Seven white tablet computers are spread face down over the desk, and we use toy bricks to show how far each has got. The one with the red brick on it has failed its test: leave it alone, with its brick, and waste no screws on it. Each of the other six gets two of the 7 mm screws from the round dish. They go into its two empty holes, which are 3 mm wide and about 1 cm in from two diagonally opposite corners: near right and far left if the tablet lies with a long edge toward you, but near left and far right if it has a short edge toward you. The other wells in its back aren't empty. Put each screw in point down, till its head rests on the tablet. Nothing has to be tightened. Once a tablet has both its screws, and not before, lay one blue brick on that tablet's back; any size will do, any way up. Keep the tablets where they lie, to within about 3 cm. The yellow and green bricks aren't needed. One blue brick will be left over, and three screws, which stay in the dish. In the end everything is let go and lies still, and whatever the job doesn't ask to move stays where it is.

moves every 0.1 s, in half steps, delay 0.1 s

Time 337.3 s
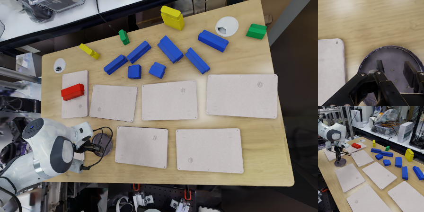C573 R381666217495594465401500513037e431518173

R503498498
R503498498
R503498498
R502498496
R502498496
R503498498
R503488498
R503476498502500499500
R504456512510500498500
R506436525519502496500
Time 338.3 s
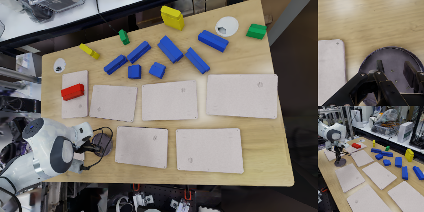C573 R381665217495594465401500513037e431517172

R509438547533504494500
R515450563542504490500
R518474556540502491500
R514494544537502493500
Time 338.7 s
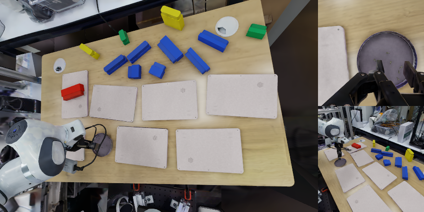C573 R381657226497598480401500516037e433515167

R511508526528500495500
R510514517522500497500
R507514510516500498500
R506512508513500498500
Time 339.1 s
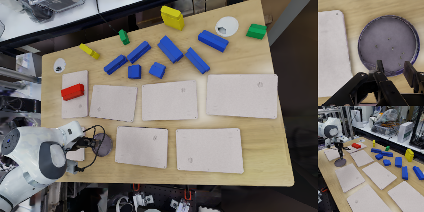C573 R382659229499599490401500517037e433514166

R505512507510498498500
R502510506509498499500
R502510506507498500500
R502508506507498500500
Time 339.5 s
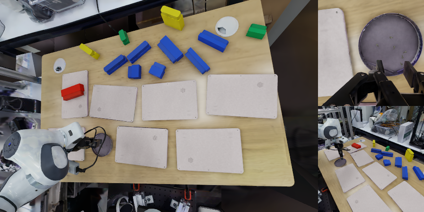C573 R382660229499600491401501517037e433514166

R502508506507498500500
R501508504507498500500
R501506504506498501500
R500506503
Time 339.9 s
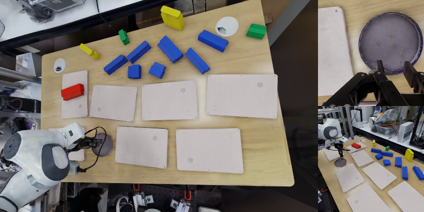C573 R382660229499600493401500517037e433514166

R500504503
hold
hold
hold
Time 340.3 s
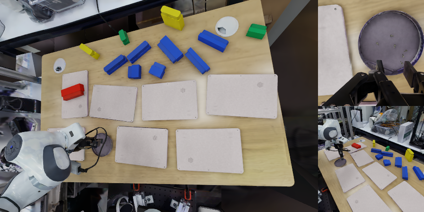C573 R382661230499600494401500516037e433514166

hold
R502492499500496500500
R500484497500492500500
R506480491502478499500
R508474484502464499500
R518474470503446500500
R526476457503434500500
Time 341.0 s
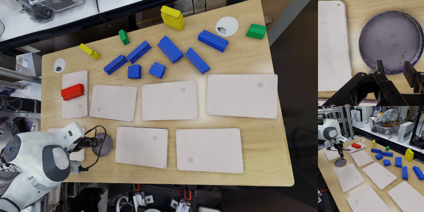C573 R382660229500600495400500503037e433514165

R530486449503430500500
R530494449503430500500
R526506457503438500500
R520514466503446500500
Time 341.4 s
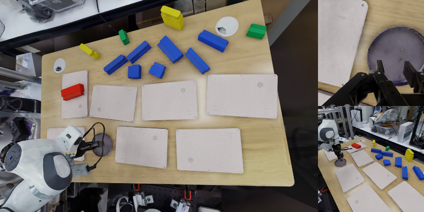C573 R386661223501600495405500467037e434512161

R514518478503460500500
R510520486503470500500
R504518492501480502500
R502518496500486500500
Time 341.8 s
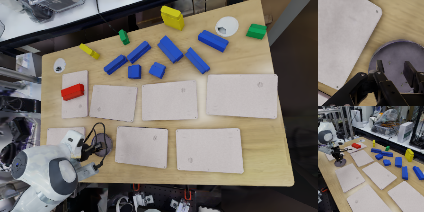C573 R388664220502600497410501456037e434513161

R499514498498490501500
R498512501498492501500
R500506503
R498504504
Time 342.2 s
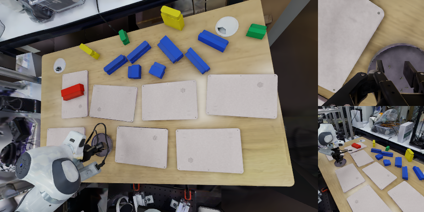C573 R388666220502600497411500454037e433513163

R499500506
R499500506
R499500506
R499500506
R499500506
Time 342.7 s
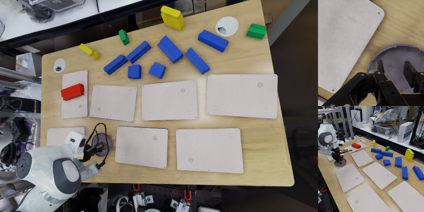C573 R388666220502600497412500452037e433513163

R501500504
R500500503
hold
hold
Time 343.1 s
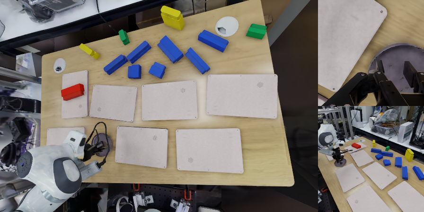C573 R388666220502600497413500452037e433513163

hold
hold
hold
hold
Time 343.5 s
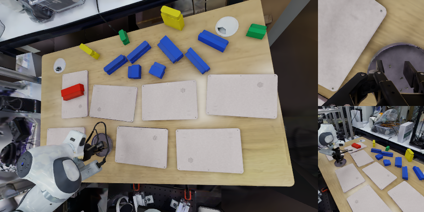C573 R388666220502600497413500451037e433513164

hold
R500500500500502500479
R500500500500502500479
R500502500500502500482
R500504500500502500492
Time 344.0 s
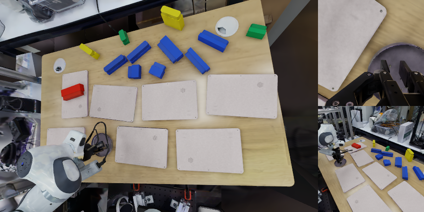C573 R388666220502600497413500451015e433513164

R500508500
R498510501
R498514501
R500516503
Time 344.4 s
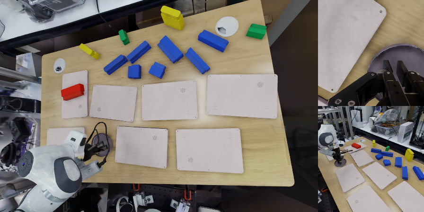C573 R388667220502600496413500451016e433514165

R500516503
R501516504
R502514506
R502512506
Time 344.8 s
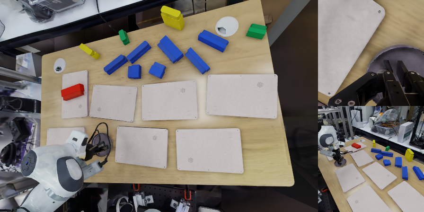C573 R387669220501600496412499452016e432514166

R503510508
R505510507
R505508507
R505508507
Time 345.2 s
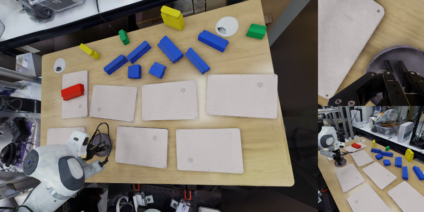C573 R387670220501600495412499452016e432515168

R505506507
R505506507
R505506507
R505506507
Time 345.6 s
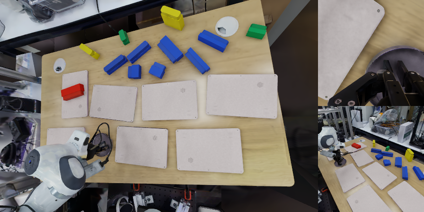C573 R387671220501600495412499452016e432515168

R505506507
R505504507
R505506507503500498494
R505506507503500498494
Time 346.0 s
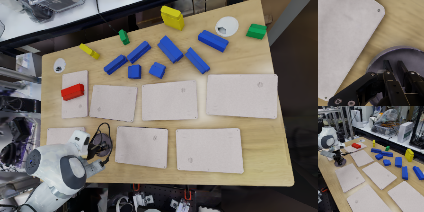C573 R387672220501600495412499452012e431516169

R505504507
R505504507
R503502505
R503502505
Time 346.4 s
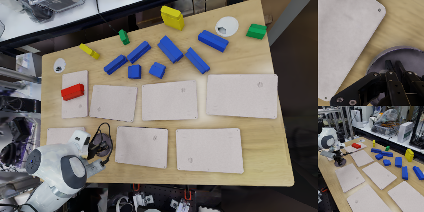C573 R387672220501600496412499452010e431516169

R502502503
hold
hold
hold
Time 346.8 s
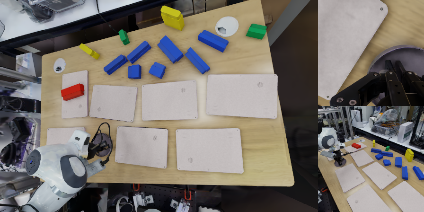C573 R387672221502600497412500452010e431516169

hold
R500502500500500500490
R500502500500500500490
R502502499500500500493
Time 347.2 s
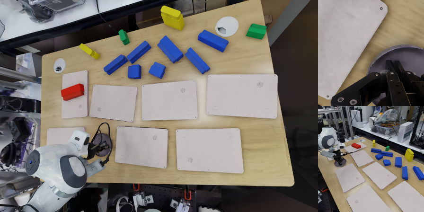C573 R387672221502600497412500452002e431516169

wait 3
R503488500
R504476499498502501498
R512454499495508503498
R522432499490512507498
R560412495483518510498
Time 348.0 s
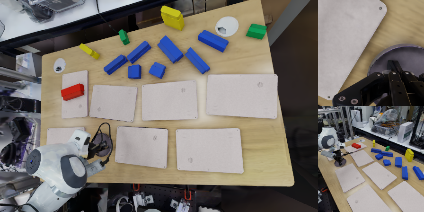C573 R389670221500600494410497457002e433514166

R591398490478524513498
R631402484473530517498
R659410476471532521498
R675426470471534521498
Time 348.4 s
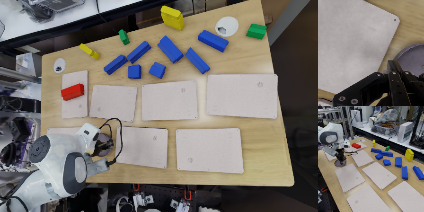C573 R409659223492598481404487475002e440511158

R676438464469532522498
R668448464469532519498
R662454469469530519498
R661458475468528517498
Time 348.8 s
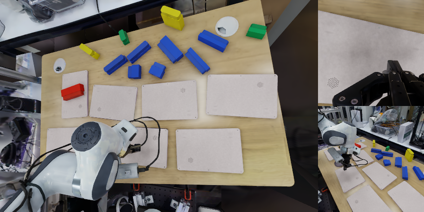C573 R439655219480593469402478497002e448510155

R663462481468526517498
R666468488467524516498
R666476493466522514498
R667484497463522514498
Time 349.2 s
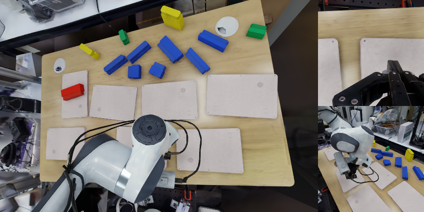C573 R466651215470586459405475517002e455512161

R666488500462520512498
R666492503460520513498
R664494507460520513498
R662498511460518513498
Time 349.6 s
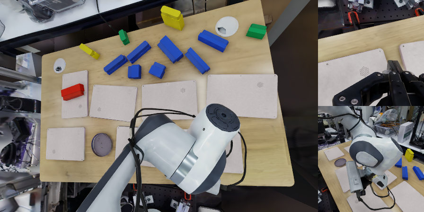C573 R490650213463578450408477532002e463517173

R661500514460518513498
R656502517459518512498
R653504519459518512498
R644510521459516512498
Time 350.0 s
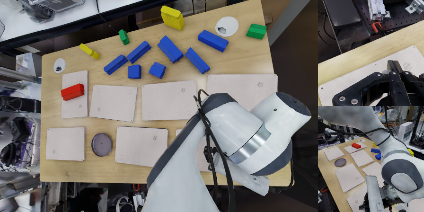C573 R519652211455565439414486549002e476534191

R635512522459516512498
R613516525463516509498e607670562
R596520528464514508498e602670543
R566518532471512508498
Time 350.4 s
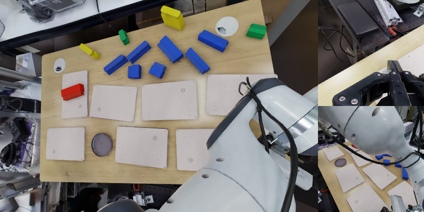C573 R538656209449552431418497558002e489554201

R543516533479510508498
R523512535486508508498
R510506535490506507498
R499500533497506507498
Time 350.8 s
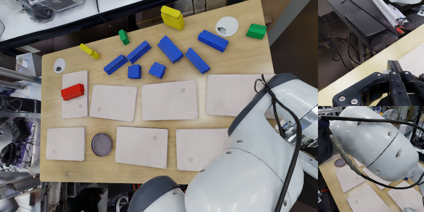C573 R543660210447545428420503560002e495568203

R495496531500504507498
R491492529503506508498
R487488526504506509498
R486484525506506508498
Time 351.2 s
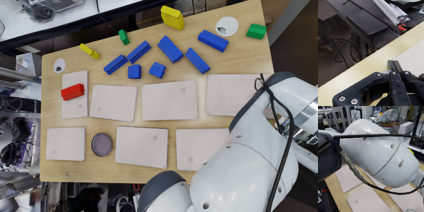C573 R544663211448543426420505559002e497574204

R483482524507506510498
R483480524507506510498
R481480525507506510498
R481480525507506510498
